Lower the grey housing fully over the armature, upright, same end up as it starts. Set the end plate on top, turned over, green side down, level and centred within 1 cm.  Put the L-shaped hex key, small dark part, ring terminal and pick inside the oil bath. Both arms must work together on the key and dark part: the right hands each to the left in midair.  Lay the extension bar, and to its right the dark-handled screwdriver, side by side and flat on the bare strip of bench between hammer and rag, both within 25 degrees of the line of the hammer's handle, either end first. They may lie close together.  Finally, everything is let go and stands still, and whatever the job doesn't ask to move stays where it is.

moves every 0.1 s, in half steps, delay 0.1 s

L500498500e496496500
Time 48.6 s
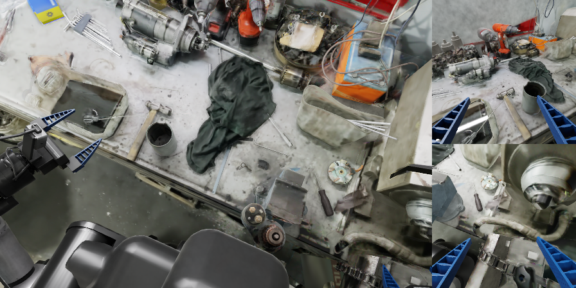C574 R605693232504582558600498496101e576659139 L417691317569524568569504428101e392703219

L499494503502504506500e485486500
L500488504503508512500e467470503
L499482507502510516500e454454504
L503480507501514519500e446438505
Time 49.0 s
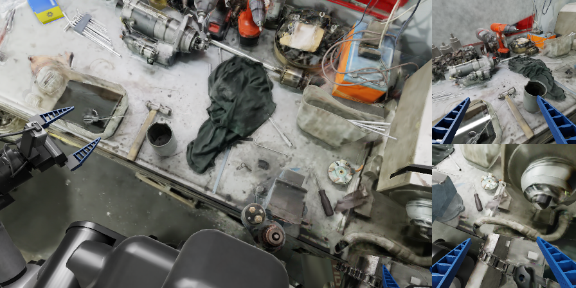C574 R605693232504582558600498496101e576659139 L417688318570528565565511425101e386697220

L508480510502516521500e439424510
L516484513501520523500e437410515
L523490514497522525500e439396525
L532498515494524526500e446388537
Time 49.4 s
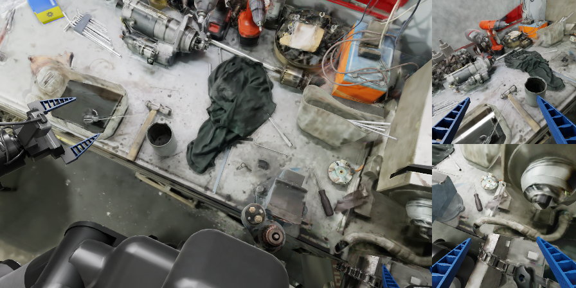C574 R605693232504582558600498496101e576659139 L421684321574539556551522417101e374679224

L541510516491526525500e457384548
L547524515488526522500e468382559
L550538512485526521500e482386568
L553550508482524520500e494394576
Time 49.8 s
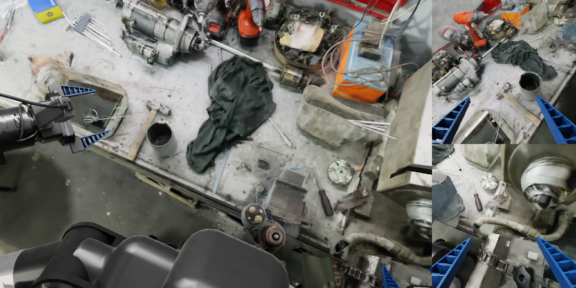C574 R605693232504582558600498496101e576659139 L431687325575554538530523407101e367656236

L554562504482522518500e508406583
L551572498481522517500e518420586
L549578493478518515500e525436587
L545580488480516515500e530452583
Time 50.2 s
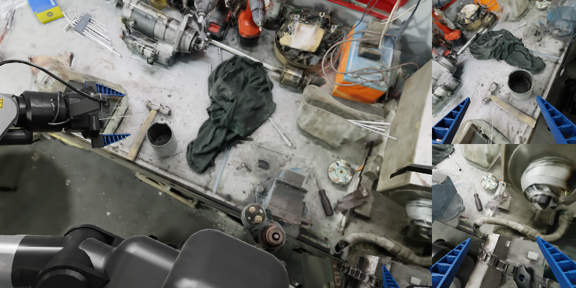C574 R605693232504582558600498496101e576659139 L442700325572567518513513402101e370639253

L536578483481514512500e531466576
L529572482482512509500e531476565
L523560482486508508500e528486553
L515546485490506506500e520492537
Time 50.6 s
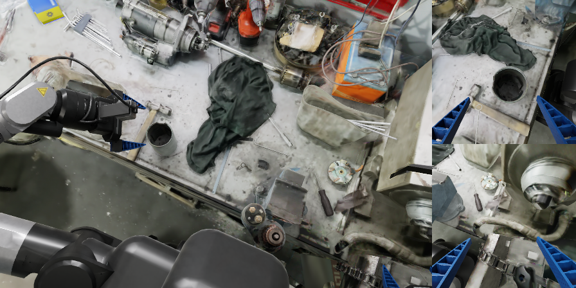C574 R605693232504582558600498496101e576659139 L449714322568573504504502400101e375633266

L509526490495504504500e511496521
L500512496e505498507
hold
hold
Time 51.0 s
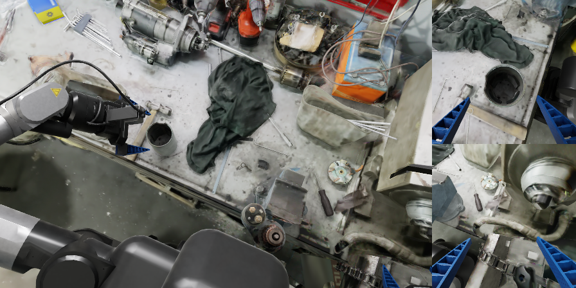C574 R605693232504582558600498496101e576659139 L450718321567574501502500400101e377632270

hold
hold
L511508500
L518516501
L518524497
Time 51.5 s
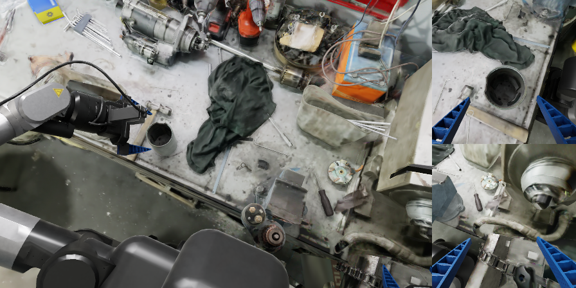C574 R605693232504582558600498496101e576659139 L452719321567574502502501400101e378632272

L517524495
L516522496
L516522498
L516524498
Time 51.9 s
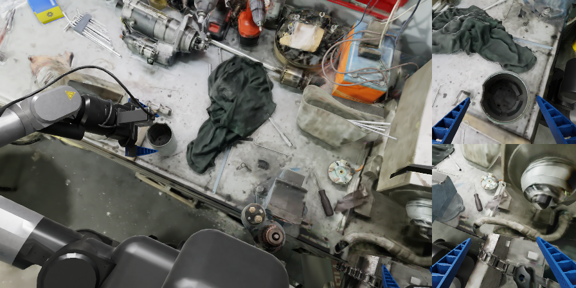C574 R605693232504582558600498496101e576659139 L456723321567574502502501400101e381632276

L517524495
L516524496
L516522496
L507514497498500501460
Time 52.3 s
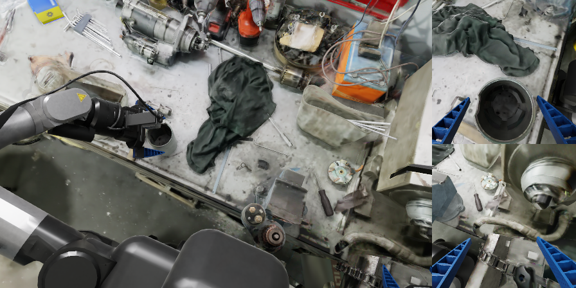C574 R605693232504582558600498496101e576659139 L460728321567574502502501400101e383633279

L501506497498500501460
L497502499500500500460
L496502500500500500460
L496502502500500500460
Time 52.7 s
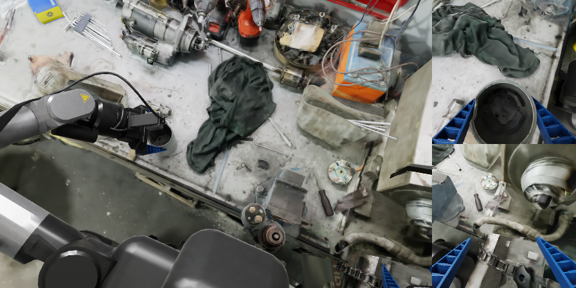C574 R605693232504582558600498496101e576659139 L461728321567574501502500400078e384633280

L498502501500500500460
L498462501
L498422501
L509394507503504497490
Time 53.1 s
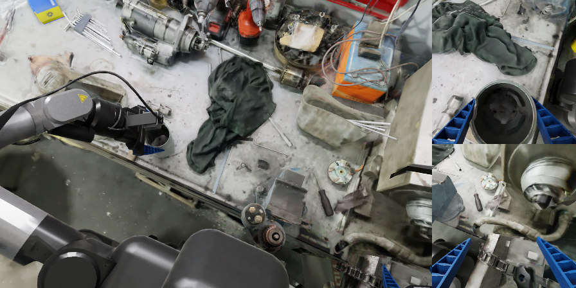C574 R605693232504582558600498496101e576659139 L459722319566575500502497400078e382632277

L513388510505510496490
L510430509506506498490
L507470512506502498490
L506490504
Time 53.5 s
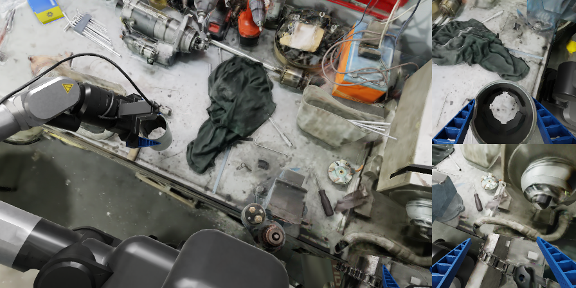C574 R605693232504582558600498496101e576659139 L459710320566575498498499400078e379631273

L507490506
L506490504
L506490504
L506492504
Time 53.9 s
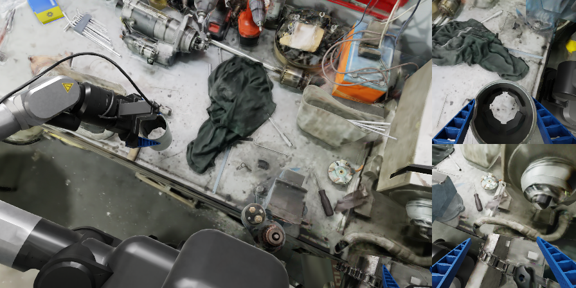C574 R605693232504582558600498496101e576659139 L459709320566575498498499400078e379631273

L505494502
L503496501
hold
hold
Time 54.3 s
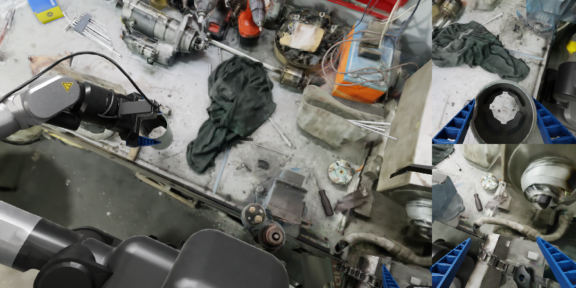C574 R605693232504582558600498496101e576659139 L460709321566575498498500400078e380631274

hold
L512492502501500497490e503498503
L542470502503506497490e514492518
L582442501502514495490e533484538
L619414490504522494490e552474552
L647390474506526493490e567464559
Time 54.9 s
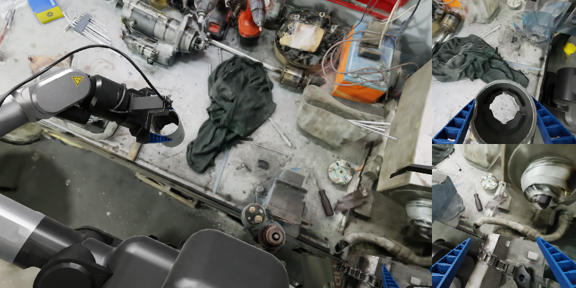C574 R605693232504582558600498496101e576659139 L475698320569572493489501401078e387627279

L667374444506532493490e584456556
L672368408504536494490e597448551
L664370372504538494490e606442537
L645380343504540498490e611440522
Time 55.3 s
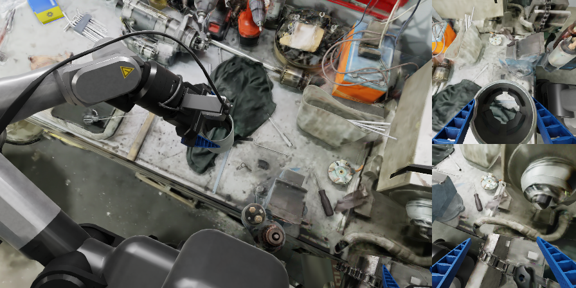C574 R605693232504582558600498496101e576659139 L510671301568570478466504406078e405618289

L620398323503540503490e611442508
L591416316502536504490e605446493
L562438325500532506490e592452482
L538458350501528508490e578462479
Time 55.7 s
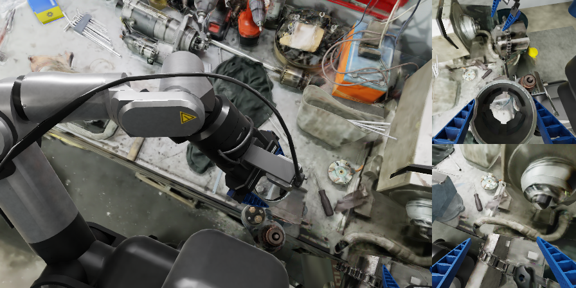C574 R605693232504582558600498496101e576659139 L530654263557572461442501419078e425607289

L522474389502520506490e557474481
L511486437502510504490e531484487
L507494480e511494495
L505496502
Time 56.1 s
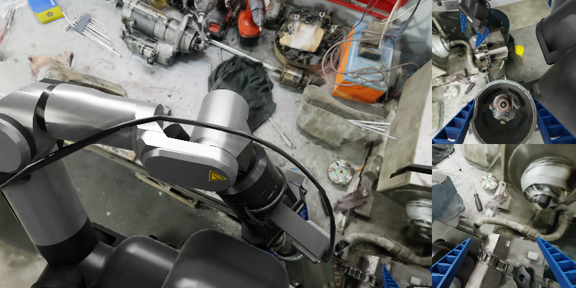C574 R605693232504582558600498496101e576659139 L532651247549575456434499425078e434603286

L506496508
L506496508
L505496507
L505498507
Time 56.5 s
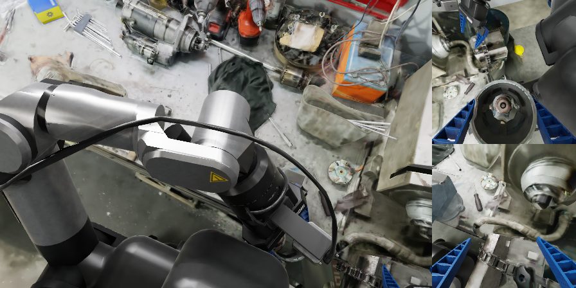C574 R605693232504582558600498496101e576659139 L532651247550575456434499425078e435602286

L502498506
L502500504
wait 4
L502508499
L502516499
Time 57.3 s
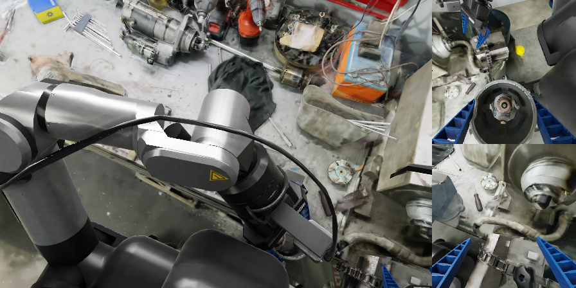C574 R605693232504582558600498496101e576659139 L533651247551574456434500424078e435603287

L500522500
L502522499
L501522497
L501522497
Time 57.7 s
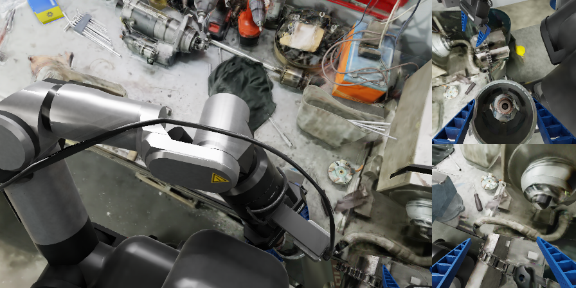C574 R605693232504582558600498496101e576659139 L533655247551574456435500424078e435603287

L499522498
L502522499
L499522498
L499522498
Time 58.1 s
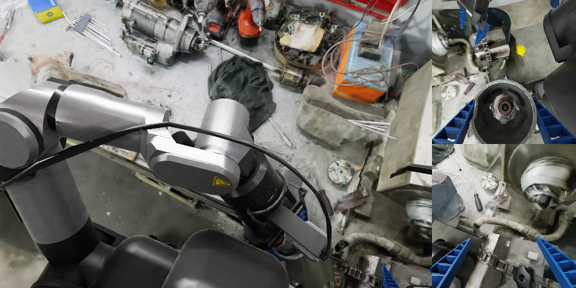C574 R605693232504582558600498496101e576659139 L534658247551574456435500424078e435604288

L499522498
L500522500
L497524499
L497524499
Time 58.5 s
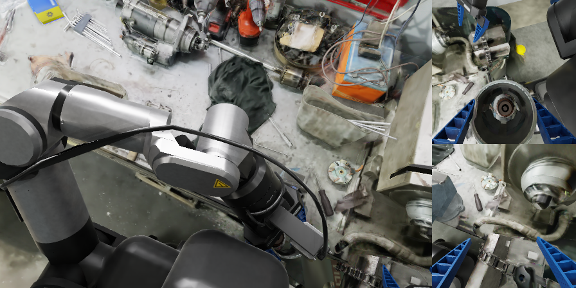C574 R605693232504582558600498496101e576659139 L534662247551574456435500424078e435605289

L497522499
L499522498
L499522498
L497522499
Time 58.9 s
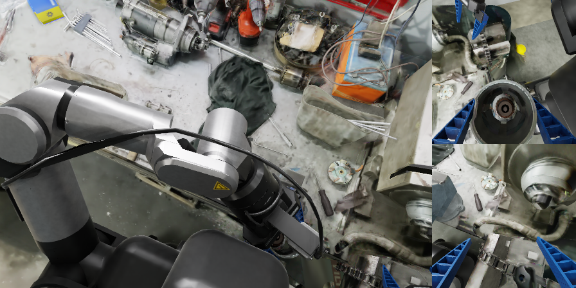C574 R605693232504582558600498496101e576659139 L534666247551574456435500424078e436606290

L497522499
L497524499
L499524498
L499522498
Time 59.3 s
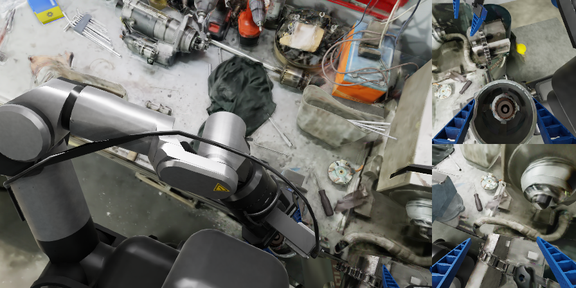C574 R605693232504582558600498496101e576659139 L534670247551574456435500424078e436607291

L497522499
L497522499
L497524497
L498524496
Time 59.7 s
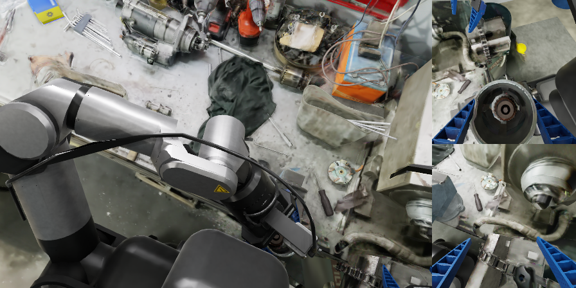C574 R605693232504582558600498496101e576659139 L534674247551574456435500424078e437608291

L497522499
L497522499
L497522499
L497524497
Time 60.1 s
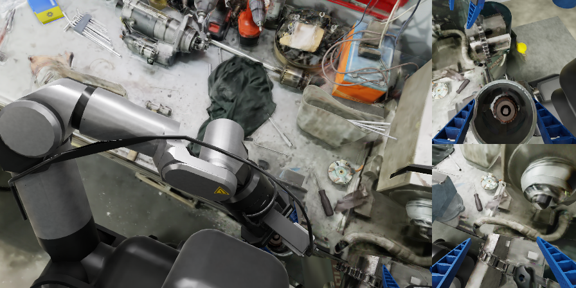C574 R605693232504582558600498496101e576659139 L534678247551574456435500424078e438609292

L498522496
L497520497
L497518499
L497516499
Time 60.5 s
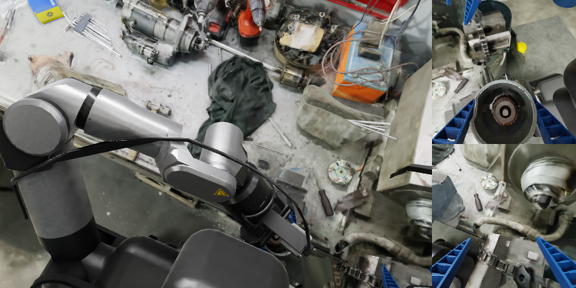C574 R605693232504582558600498496101e576659139 L534682247551574456435500424078e438609293

L497516497
L497516497
L497514497
L498512496
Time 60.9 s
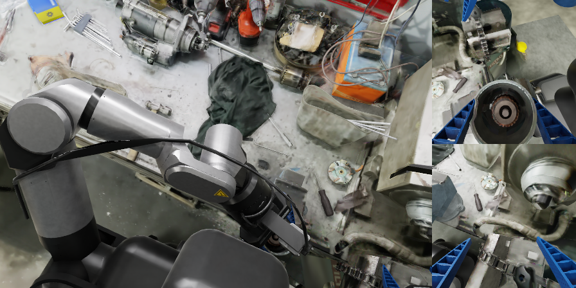C574 R605693232504582558600498496101e576659139 L534684247551574456435500424078e439610293

L498512496
L497512497
L497510499
L497510499
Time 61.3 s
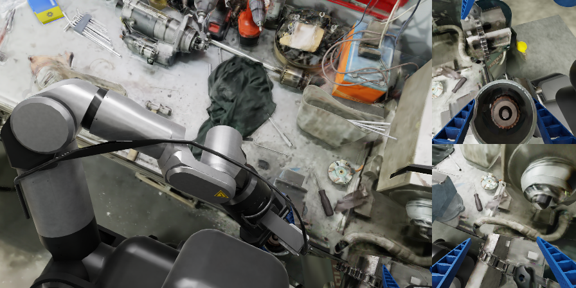C574 R605693232504582558600498496101e576659139 L534685247551574456435500424078e440610293

L497510499
L497512497
L498512496
L497512497
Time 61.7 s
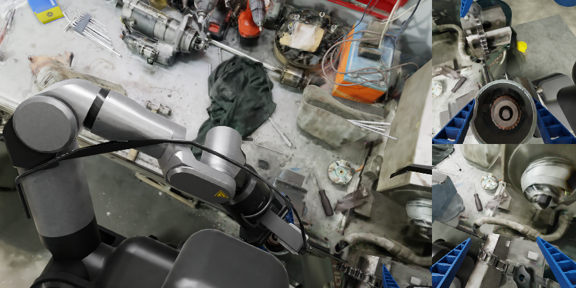C574 R605693232504582558600498496101e576659139 L534687247551574456435500424078e440611294

L497512497
L497512497
L497508497
L497504497
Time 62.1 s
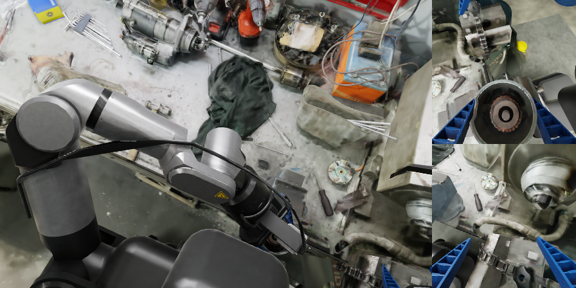C574 R605693232504582558600498496101e576659139 L534688247551574456435500424078e440611294

L497504497
L497504497
L497504497
L497504497
L497504497
L497504499
L497504499500500500524
L497504499500500500524
L497504499501500502519
